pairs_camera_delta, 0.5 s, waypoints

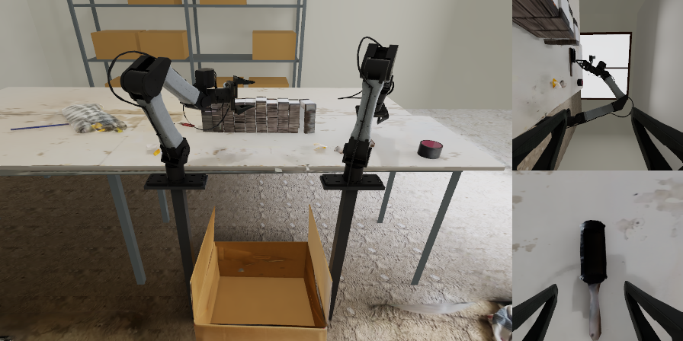R 515 -227 1385, 3 54 84, 100 3 -5, 89. L -20 -295 1164, 95 -12 29, 2 -89 -46, 89. Camera 560, 0 -87 -49

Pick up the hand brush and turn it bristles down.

R: position x=+2 y=-5 z=+3 rotation rx=+1.3 ry=-0.6 rz=+0.1 grip=-1 | L: position x=-1 y=-5 z=-2 rotation rx=+0.9 ry=+0.0 rz=-0.8 grip=-1
